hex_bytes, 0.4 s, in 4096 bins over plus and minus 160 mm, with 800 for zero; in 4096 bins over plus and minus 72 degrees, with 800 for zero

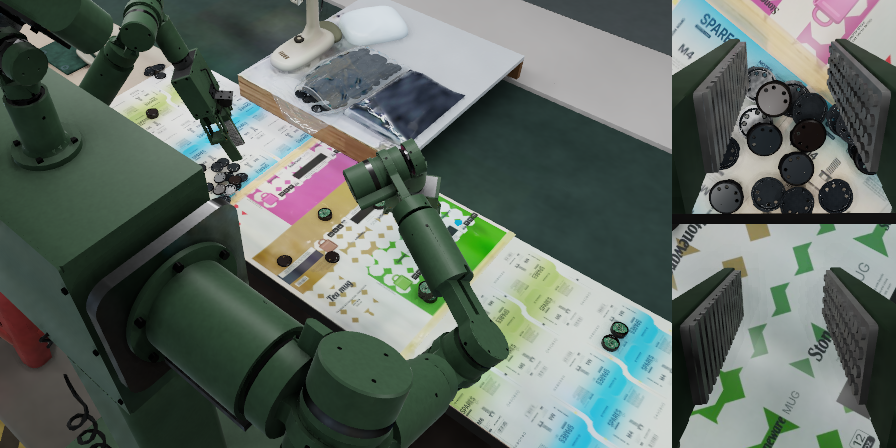R 153 976 907, 10 88 46, 98 -1 -20, 37. L -206 912 1045, 34 94 0, 0 0 -100, 37. Camera 1022, 0 74 67, 100 0 0

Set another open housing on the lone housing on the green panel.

AB74CC9678008008008D48008008008008008008EB
